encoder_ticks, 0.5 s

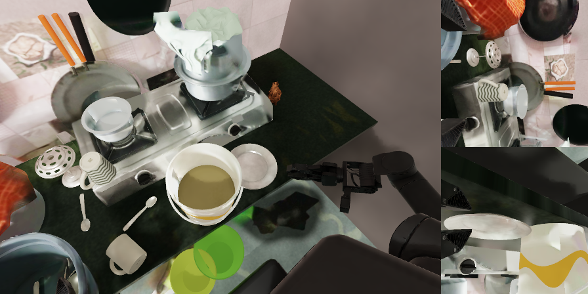R joints 27 -37 -32 -81 80 -66 -21, 331 -379 63, 72 60 -34, 26 22 94, 28. L joints 32 18 53 -159 44 54 -24, 374 329 329, 93 -26 -25, -28 -96 -4, 108. Camera 163 46 819, 45 -30 -84, -56 -83 0
2353,1623,1680,1130,2958,1295,1814,28,2413,2258,2651,243,2553,2665,1775,108

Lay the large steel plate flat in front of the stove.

2270,1648,1748,1152,2970,1326,1858,26,2413,2258,2651,243,2553,2665,1775,108
